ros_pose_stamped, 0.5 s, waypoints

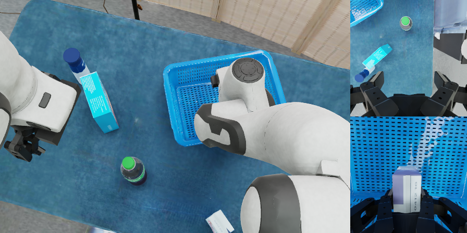R 589 -78 72, 0 0 -100, 50 -87 0, 36. L 332 251 469, 0 2 -100, -100 1 0, 85. Camera 225 -25 1082, 30 9 -95, 30 -96 0
right_pose: {position: {x: 0.5890, y: -0.0780, z: 0.0722}, orientation: {x: 0.966, y: 0.257, z: -0.001, w: 0.002}}
right_gripper: {position: 0.0360}
left_pose: {position: {x: 0.3322, y: 0.2508, z: 0.4687}, orientation: {x: -0.704, y: 0.710, z: 0.009, w: 0.009}}
left_gripper: {position: 0.0850}

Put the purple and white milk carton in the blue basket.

right_pose: {position: {x: 0.5912, y: -0.0759, z: 0.0764}, orientation: {x: 0.967, y: 0.256, z: 0.000, w: 0.002}}
right_gripper: {position: 0.0649}
